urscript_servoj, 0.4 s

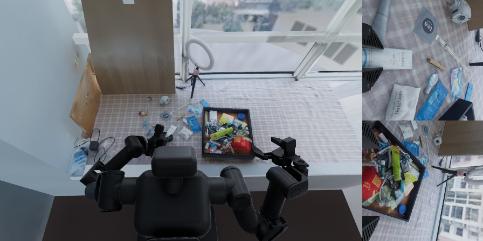R joints 25 -20 -75 -154 1 74 95, 268 -448 273, 75 31 -58, 38 -93 0, 108. L joints -16 39 -37 -124 70 55 44, 432 49 20, 60 -29 -74, -43 -90 0, 32. Camera -135 -24 1211, 50 -1 -87, -2 -100 0
servoj([0.4447, -0.3557, -1.3149, -2.6867, 0.0119, 1.2960, 1.6658]) # right
rq_move(0) # right
servoj([-0.2752, 0.6759, -0.6463, -2.1627, 1.2229, 0.9520, 0.7634]) # left
rq_move(179) # left

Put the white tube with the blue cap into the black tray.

rq_move(2) # right
servoj([-0.3028, 0.6965, -0.6349, -2.1836, 1.2521, 0.9866, 0.7294]) # left
rq_move(255) # left
